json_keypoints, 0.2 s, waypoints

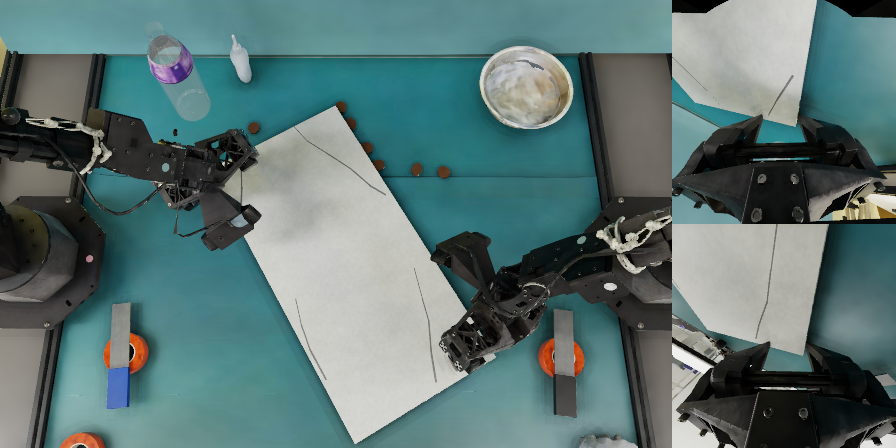R -130 -191 25, -35 15 -93, 47 -82 -31, 61. L 153 188 24, 34 -14 -93, -48 83 -30, 61. Camera -172 3 792, 29 1 -96, 0 -100 -1
{"right": {"points": [-88.2, -208.8, 136.3, -148.9, -157.4, 37.7, -110.5, -224.4, 12.6]}, "left": {"points": [112.0, 204.1, 135.3, 133.6, 221.1, 11.7, 172.4, 154.0, 35.9]}}

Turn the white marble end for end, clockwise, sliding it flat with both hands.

{"right": {"points": [-93.9, -201.7, 143.6, -154.9, -147.9, 46.6, -117.8, -215.0, 19.9]}, "left": {"points": [115.9, 196.0, 143.3, 139.6, 209.5, 19.5, 176.3, 142.0, 45.9]}}
